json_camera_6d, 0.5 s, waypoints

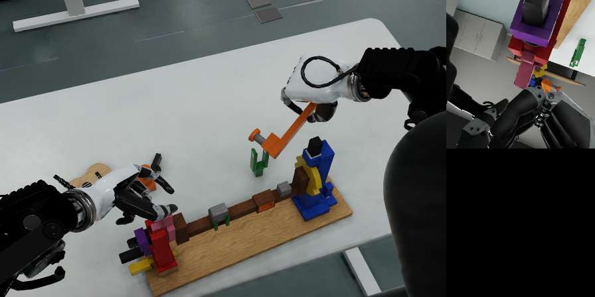R 141 -55 833, -18 67 72, -79 -53 30, 11, tips -46 127 177, -52 165 195, -52 124 145, -72 130 134, -91 136 124. L -80 78 740, 95 5 30, -23 -54 81, 34, tips 51 110 185, 55 179 196, 55 125 144, 76 130 135, 96 133 126. Camera 858, 0 -58 -82
{"right": {"position": [0.141, -0.055, 0.833], "rotation": [-0.583, 0.519, -0.624, -0.792, -0.535, 0.295], "gripper": 0.011, "thumb": [-0.046, 0.127, 0.177], "index": [-0.052, 0.165, 0.195], "middle": [-0.052, 0.124, 0.145], "ring": [-0.072, 0.130, 0.134], "little": [-0.091, 0.136, 0.124]}, "left": {"position": [-0.080, 0.078, 0.740], "rotation": [-0.200, 0.839, 0.506, -0.225, -0.542, 0.810], "gripper": 0.034, "thumb": [0.051, 0.110, 0.185], "index": [0.055, 0.179, 0.196], "middle": [0.055, 0.125, 0.144], "ring": [0.076, 0.130, 0.135], "little": [0.096, 0.133, 0.126]}}

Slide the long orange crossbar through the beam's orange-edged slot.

{"right": {"position": [0.070, -0.038, 0.728], "rotation": [-0.306, 0.761, -0.572, -0.951, -0.218, 0.220], "gripper": 0.000, "thumb": [-0.046, 0.127, 0.177], "index": [-0.052, 0.164, 0.195], "middle": [-0.052, 0.124, 0.145], "ring": [-0.072, 0.130, 0.134], "little": [-0.091, 0.136, 0.124]}, "left": {"position": [-0.045, 0.043, 0.708], "rotation": [-0.105, 0.938, 0.330, 0.045, -0.327, 0.944], "gripper": 0.039, "thumb": [0.051, 0.110, 0.185], "index": [0.055, 0.179, 0.196], "middle": [0.055, 0.125, 0.144], "ring": [0.076, 0.130, 0.135], "little": [0.096, 0.133, 0.126]}}
